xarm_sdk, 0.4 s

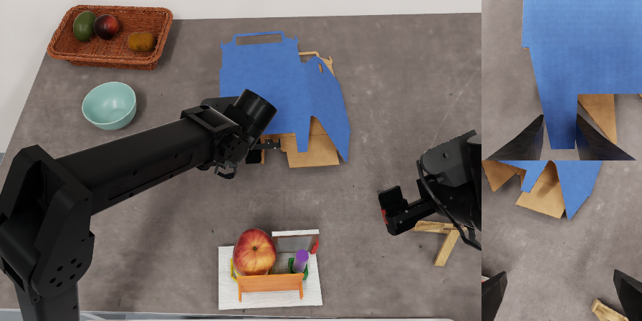R 249 -222 192, 59 25 -77, 39 -92 0, 86. L 398 48 61, 51 1 -86, 4 -100 1, 24. Camera -1 1 710, 50 5 -87, 0 -100 -5
right.set_servo_cartesian([248.8, -221.8, 191.6, -180.0, -40.0, 23.0])
right.set_gripper_position(834)
left.set_servo_cartesian([398.1, 47.7, 61.3, 179.4, -30.4, 2.5])
left.set_gripper_position(230)

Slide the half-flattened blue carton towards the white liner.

right.set_servo_cartesian([248.9, -221.9, 191.8, -180.0, -40.0, 23.0])
right.set_gripper_position(836)
left.set_servo_cartesian([357.5, 34.3, 65.5, 180.6, -31.7, 16.8])
left.set_gripper_position(124)
